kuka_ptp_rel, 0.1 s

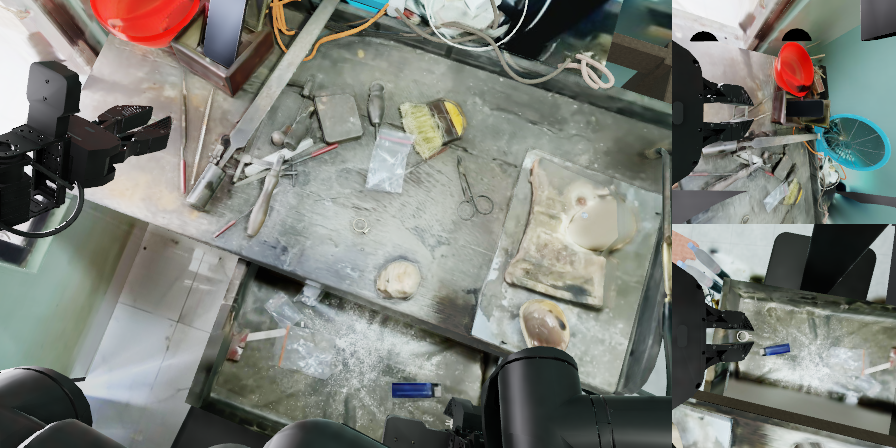R joints -76 -36 128 -138 -73 67 -26, 137 -150 -37, 0 0 -100, 96 27 0, 21. L joints 72 52 50 -132 69 30 9, 336 431 102, 67 -4 -74, -6 -100 0, 27. Camera 158 56 828, 21 10 -97, 43 -90 0

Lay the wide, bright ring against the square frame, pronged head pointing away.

R: PTP_REL {A1 -0.14, A2 -0.21, A3 -0.34, A4 -0.39, A5 -0.50, A6 0.25, A7 -0.32}
R: GRIP(10.5)
L: PTP_REL {A1 -0.12, A2 0.64, A3 -0.27, A4 -0.29, A5 -0.24, A6 0.01, A7 -0.15}
L: GRIP(16.7)
